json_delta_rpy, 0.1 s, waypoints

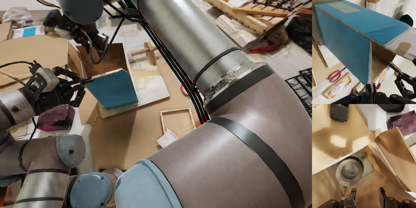R 475 261 350, 5 13 -99, 24 96 13, 41. L 335 246 365, 73 -49 -48, 65 28 70, 3. Camera 72 -1 760, 42 4 -91, 4 -100 -3

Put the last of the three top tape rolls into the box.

{"right": {"position": {"x": 44.0, "y": -98.3, "z": 0.0}, "rotation": {"roll": -0.3, "pitch": 0.0, "yaw": -6.4}, "grip": 0.48}, "left": {"position": {"x": -0.4, "y": -0.5, "z": -0.4}, "rotation": {"roll": -0.4, "pitch": 0.6, "yaw": -0.3}, "grip": 0.00}}
